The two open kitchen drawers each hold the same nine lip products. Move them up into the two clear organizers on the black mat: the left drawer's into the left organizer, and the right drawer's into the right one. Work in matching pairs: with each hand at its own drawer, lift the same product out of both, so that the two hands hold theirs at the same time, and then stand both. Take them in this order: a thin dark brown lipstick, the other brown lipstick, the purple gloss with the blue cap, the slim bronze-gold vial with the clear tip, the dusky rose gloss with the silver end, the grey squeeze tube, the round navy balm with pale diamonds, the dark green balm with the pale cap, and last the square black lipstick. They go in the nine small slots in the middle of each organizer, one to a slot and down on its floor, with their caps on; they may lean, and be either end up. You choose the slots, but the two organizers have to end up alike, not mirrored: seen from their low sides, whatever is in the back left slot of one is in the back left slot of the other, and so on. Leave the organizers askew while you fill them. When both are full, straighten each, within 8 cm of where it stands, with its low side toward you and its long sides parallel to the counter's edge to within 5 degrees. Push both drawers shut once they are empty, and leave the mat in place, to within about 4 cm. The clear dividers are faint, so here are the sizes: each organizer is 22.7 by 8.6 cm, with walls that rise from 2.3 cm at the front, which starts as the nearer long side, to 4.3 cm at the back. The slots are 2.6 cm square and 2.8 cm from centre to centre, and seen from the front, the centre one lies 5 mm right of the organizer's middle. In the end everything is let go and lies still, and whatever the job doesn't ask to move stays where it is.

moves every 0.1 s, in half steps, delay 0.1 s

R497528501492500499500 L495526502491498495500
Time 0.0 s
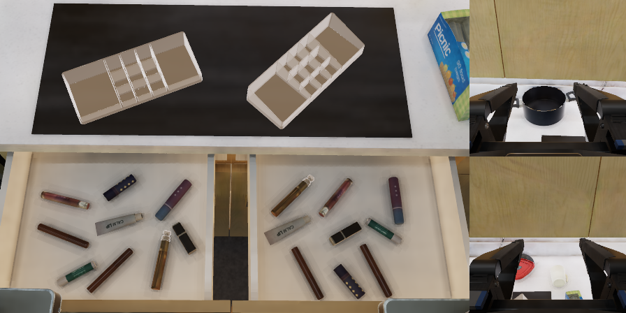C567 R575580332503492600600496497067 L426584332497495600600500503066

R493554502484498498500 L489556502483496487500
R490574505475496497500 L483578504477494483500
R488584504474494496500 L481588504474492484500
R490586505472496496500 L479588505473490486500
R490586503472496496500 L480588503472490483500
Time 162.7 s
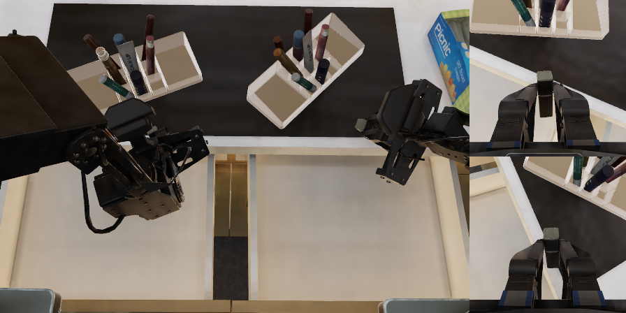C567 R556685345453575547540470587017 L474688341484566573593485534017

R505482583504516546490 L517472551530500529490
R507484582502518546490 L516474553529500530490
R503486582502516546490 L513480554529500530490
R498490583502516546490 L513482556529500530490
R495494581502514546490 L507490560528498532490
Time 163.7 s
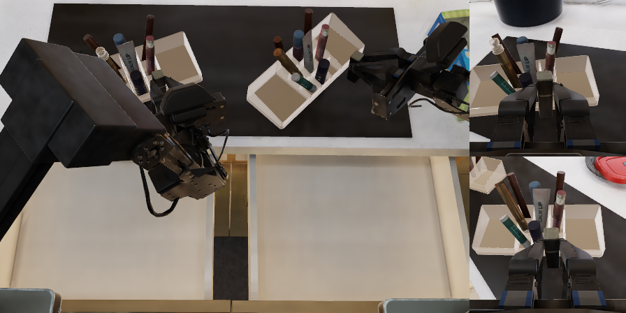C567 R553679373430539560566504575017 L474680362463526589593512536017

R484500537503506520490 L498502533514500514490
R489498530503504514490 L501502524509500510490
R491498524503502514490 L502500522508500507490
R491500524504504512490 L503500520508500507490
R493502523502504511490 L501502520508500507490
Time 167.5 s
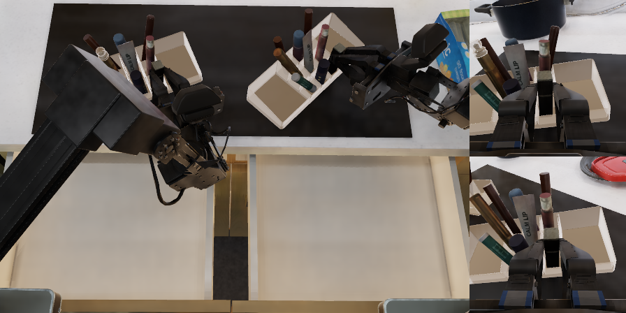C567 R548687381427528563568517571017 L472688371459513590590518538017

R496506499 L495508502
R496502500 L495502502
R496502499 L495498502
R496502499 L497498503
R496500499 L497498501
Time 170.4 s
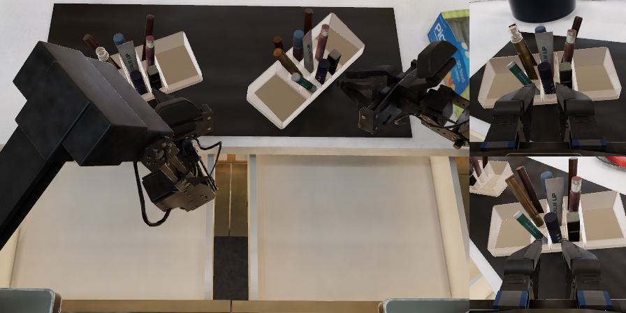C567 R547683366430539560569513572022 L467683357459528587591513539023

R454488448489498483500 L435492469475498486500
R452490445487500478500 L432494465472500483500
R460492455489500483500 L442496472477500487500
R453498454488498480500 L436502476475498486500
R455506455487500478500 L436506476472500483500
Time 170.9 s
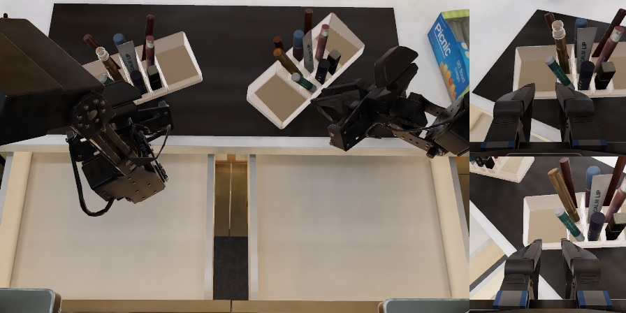C567 R537681356435552555569509572022 L455682353462545581592508539023

R463504467491500484500 L448506480477498487500
R464512478490498486500 L452516490478498490500
R474520490490502486500 L465522497481502488500
R471522491491502484500 L462526498478500490500
R471516497494500487500 L465520497482500491500
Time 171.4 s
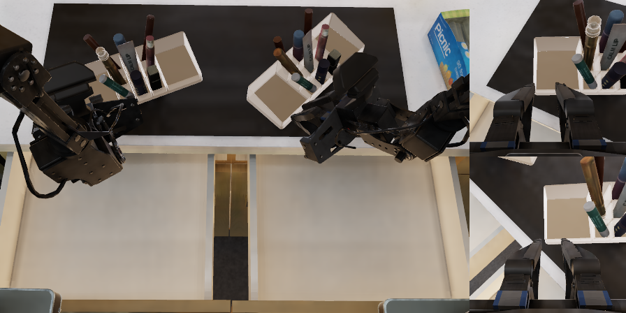C567 R528685350443565550569505572022 L444684351467562571592503540023

R480514503497500492500 L480518501488502493500
R489512511498502495500 L489518502491502496500
R494514510498502495500 L490518503493502497500
R492518505496500494500 L494518504493502497500
R492520503495500496500 L494520504493502497500
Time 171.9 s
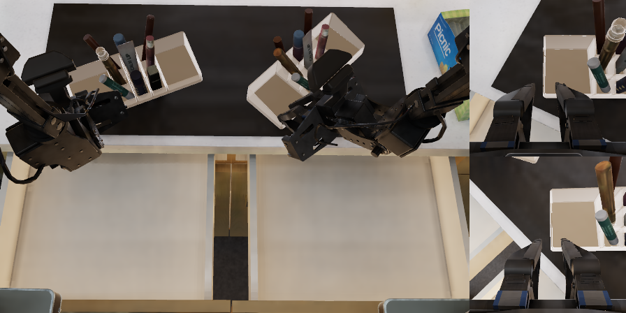C567 R524687352447569549569502572022 L440687353471569566592501540023

R492522503495500496500 L494522504492500499500
R496520505495502496500 L493520502492500499500
R497516501 L496514500
R499512497 L495512496
R501510496 L498510495
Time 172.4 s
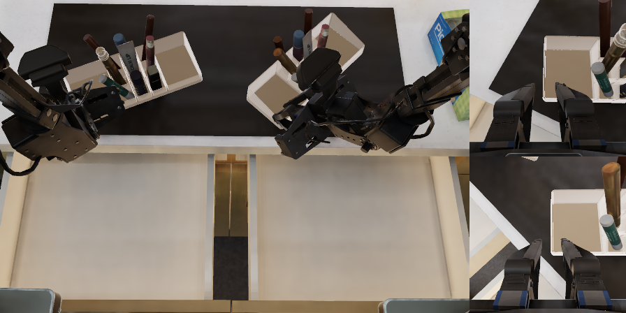C567 R522689353448571548568500573022 L439689355472571564591500541023

R503508497 L498510495
R503508499 L498510495
R501510496 L498510495
R503506499 L501506496
hold
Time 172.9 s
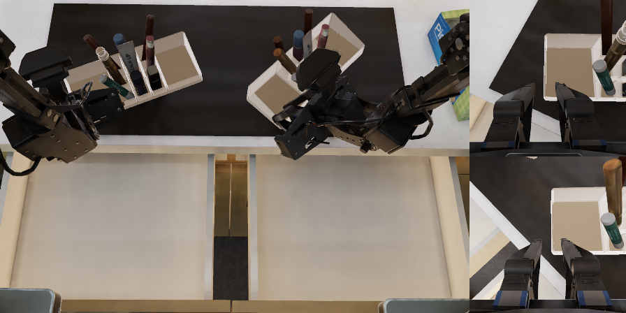C567 R522690353449571548569501573022 L439690354472572564592501540023

hold
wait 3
R489516511 L493514512
R481530523 L488530525
R474532524 L484534530
R474528522 L484530530
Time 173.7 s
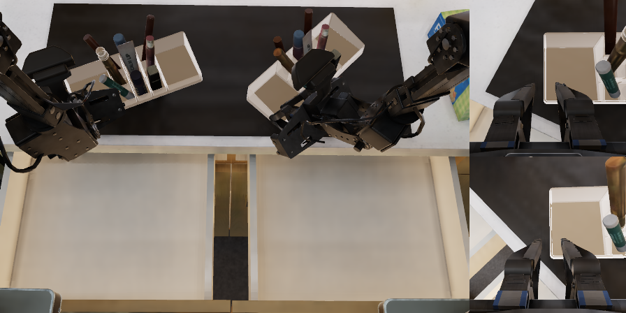C567 R521693355449572547569502572022 L438693356472572563592502539023

R481520516 L489522524
R487514512 L495514519
R492506510502502501495 L496508509503500499494
R496502505502502501495 L498502506503500497494
R496498500
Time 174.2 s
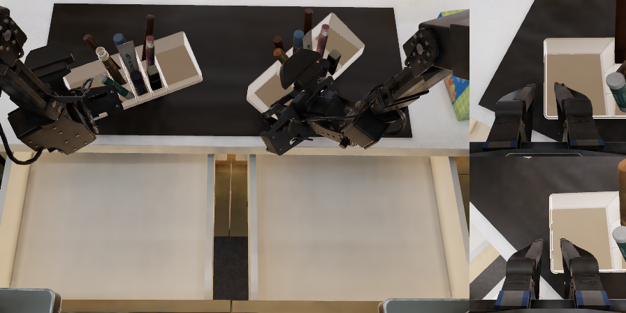C567 R518697357449572548570502571019 L436698360472572563592502539020

R495496502 L497498503
R494496500 L496498500
R496496500
R497496501502498501482 L498498499500498500482
R499498502500498500482 L500498500500500500482
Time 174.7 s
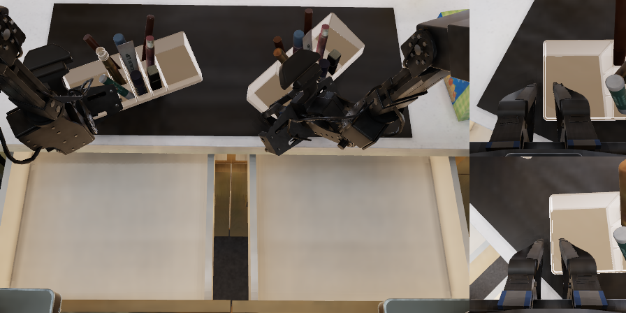C567 R517697358449571548570502571012 L436697361473572564592501539013

R500498500500498500494 L500498500500500500493
hold
hold
hold
R493498506500506500499 L497498507500506500498
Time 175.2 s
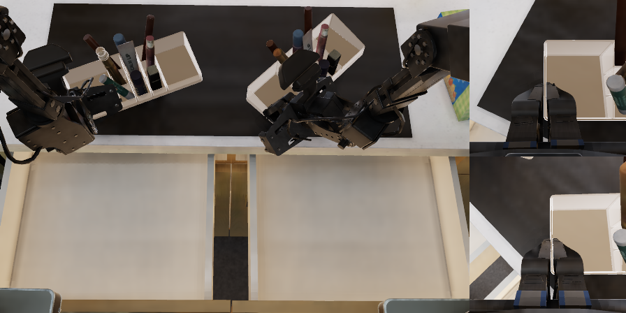C567 R517697357449571548570502572002 L436697361472572564592501539002

R489498513500514500499 L494500515500512500498
R481498523500522500499 L488500525500520500498
R478500530500528500499 L486500535500528500498
R474500533500532500499 L486500542500532500498
R476500536500534500499 L489500545500534500498
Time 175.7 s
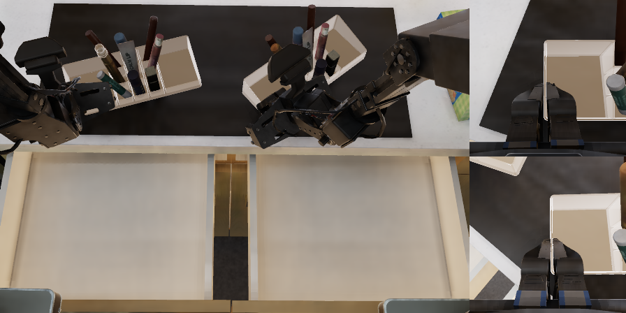C567 R514697361456572554578502562002 L434697365481572567596501526002

R479500539502534501499 L495500545500534500498
R479500539502534501499 L500502545500534500498
R482500540500534500499 L502500539500530500498
R482498540500532500499 L502500533500524500498
R483500539500532500499 L505500521500514500498
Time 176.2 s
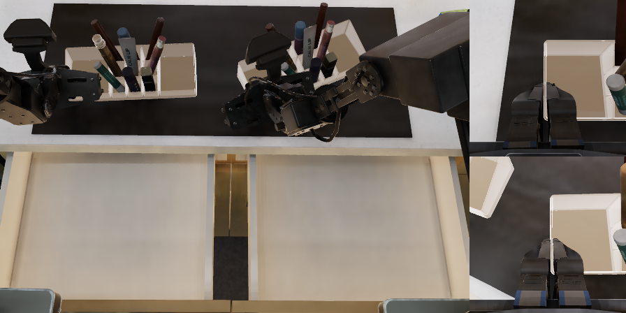C567 R510697369471572563591501541002 L432697373497572569600501503002

R484500541501532503499 L504500512503506499498
R484500541501532503499 L505498510
R488500538499530502499 L503500508
R489498528499522502499 L503500508
R493498523499520502499 L504500506
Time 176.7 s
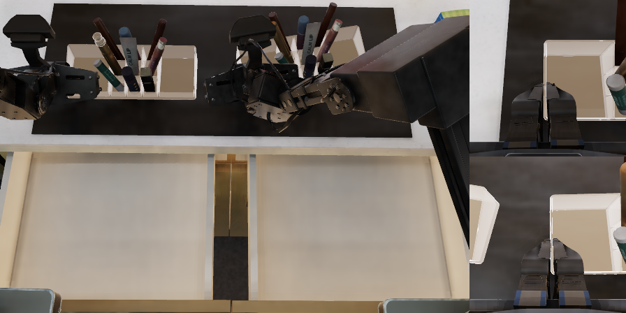C567 R508698377485572568598501521002 L432697374500572569600501499002

R497500525502518501499 L502502505
R496500522502516501499 L503500503
R496498522502514501499 L503500503
R496498516500510500499 L502500501
R499500515500510500499
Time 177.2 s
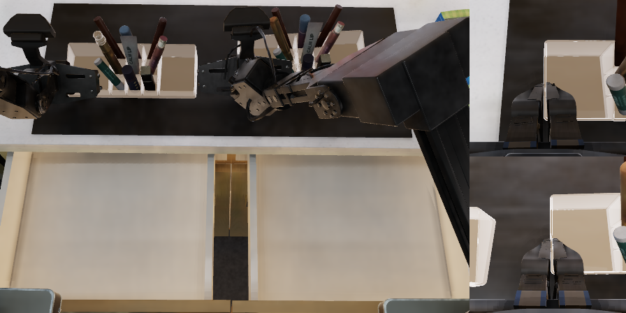C567 R507698382494572569600501507002 L432697375500572570600501499002

R498500516500510500499
R499498519502512501499
R498500512502508501499
R500498506
R497498503
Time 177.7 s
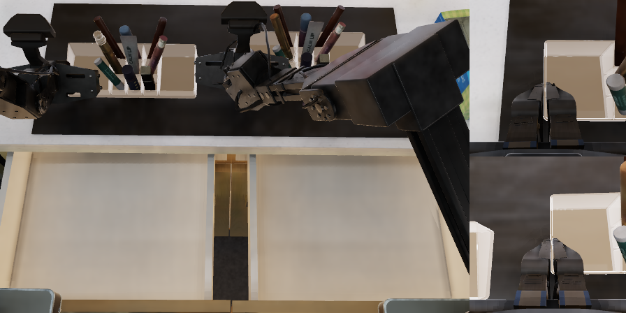C567 R507698384499572570600501501002 L432697375500572570600501499002

hold
hold
R499498504
hold
hold
hold
R497498503
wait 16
R500498500500500500519 L500500500499500502518
R502498501500500500519 L500500500499500502518
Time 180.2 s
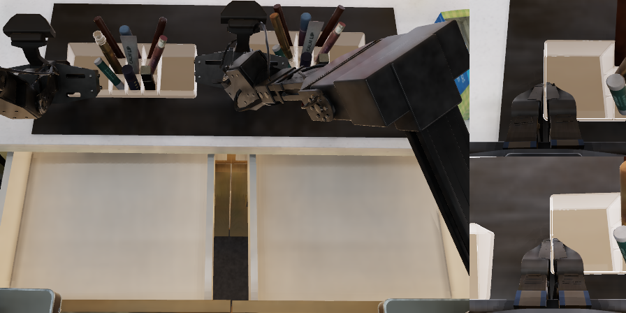C567 R507698385499571570600501500002 L432697375500572570600500499002

R502500501500500500513 L500498500499502502514
hold
L497498503
L499496504
L499496504
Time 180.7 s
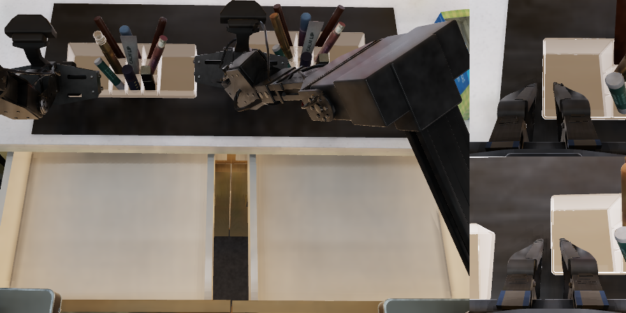C567 R507698385498571570600501501019 L433698375500572569600500499019

R502484488 L498480493
R502468479 L501464481
R499440463 L498442467
R493418457 L498428454
R498444439496498505500 L512454440491502496500
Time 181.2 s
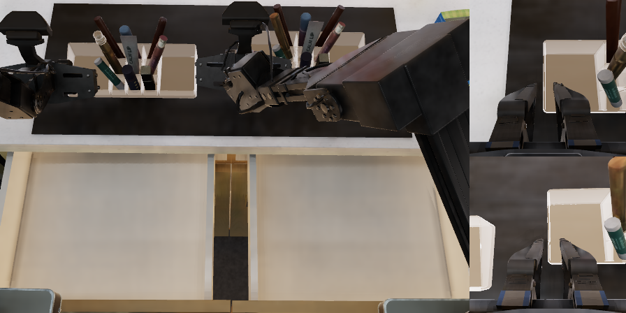C567 R508693380499572569600501500019 L432692372500572570600501499019

R505476425489496506500 L523484434483504494500
R514502418484494509500 L534508427476506491500
R510500440489496506500 L525508445481504493500
R511502438489496506500 L525508445483504494500
R511504427486494508500 L530508439481504493500
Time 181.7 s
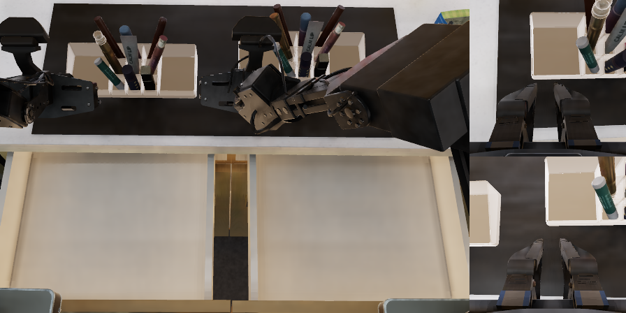C567 R509690367494577564600506502019 L437689360505579561600496496019

R511508414484492509500 L536510428475506493500
R510506435488494504500 L528508444481506495500
R510506435488494504500 L527510442481506495500
R511506427485496505500 L528510433479504494500
R513508415483494506500 L535512426476506495500
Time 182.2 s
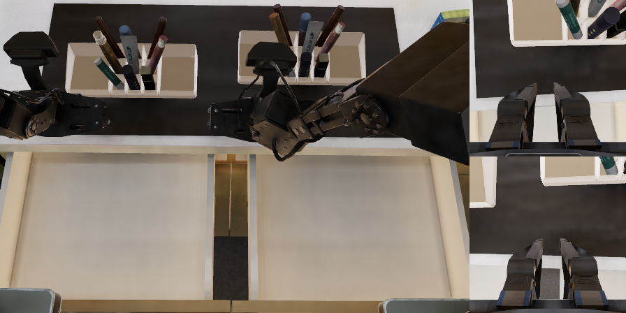C567 R511692352488582555599512503019 L443690349512586549599490494019

R510506435486494503500 L527510442482504497500
R511508431486494503500 L526510437482504497500
R512508423483494504500 L527512429478504496500
R515512410479494505500 L533514419476506495500
R511508431485494501500 L525510439482506497500
